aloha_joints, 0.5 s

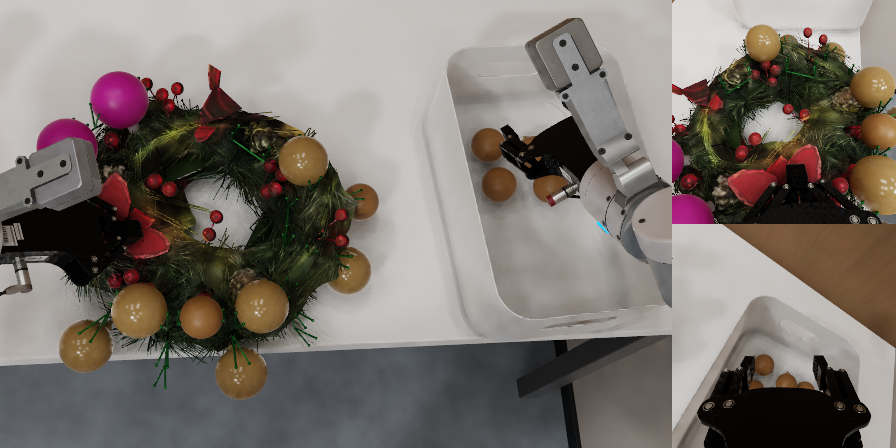R joints 55 47 -53 -71 35 38 10, 667 -348 167, 75 4 -66, 39 -83 40, 57. L joints -53 16 46 -39 -15 4 -59, 584 33 91, 22 -79 -57, -97 -25 -3, 1. Camera 294 -4 855, 36 -18 -92, -7 -98 17
[-0.933, 0.285, 0.798, -0.682, -0.254, 0.075, -1.038, 0.01, 0.965, 0.816, -0.931, -1.231, 0.615, 0.671, 0.168, 0.78]

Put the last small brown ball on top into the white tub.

[-0.919, 0.291, 0.813, -0.662, -0.242, 0.084, -1.039, 0.01, 0.920, 0.875, -1.013, -1.607, 0.482, 0.787, 0.252, 0.81]
